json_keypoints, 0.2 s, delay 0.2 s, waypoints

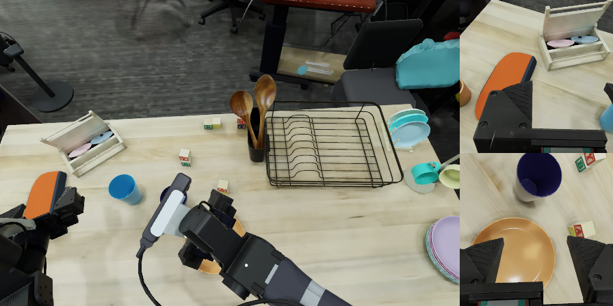R 296 67 148, 50 38 -78, 81 -52 27, 84. L 353 420 212, 86 32 -40, 36 -93 2, 93. Camera 147 -1 777, 47 -3 -88, -6 -100 0
{"right": {"points": [236.4, 22.0, 241.6, 253.9, 94.1, 133.9, 338.5, 40.4, 162.0]}, "left": {"points": [250.3, 380.8, 260.1, 373.5, 367.0, 213.0, 332.8, 472.4, 211.2]}}

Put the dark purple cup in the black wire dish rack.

{"right": {"points": [280.4, 47.6, 241.9, 296.3, 146.3, 154.6, 378.7, 68.9, 155.5]}, "left": {"points": [262.5, 398.5, 268.5, 383.1, 390.8, 213.8, 336.6, 493.7, 213.3]}}
